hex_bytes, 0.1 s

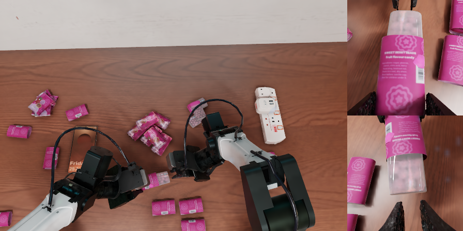R 10 857 202, -74 64 -23, -28 2 96, 17. L -103 849 168, 60 78 18, 30 -1 -95, 42. Camera 920, 0 91 42, 100 0 0

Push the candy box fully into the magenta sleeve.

83C7F283D8127FD800D098008008008008008009E9
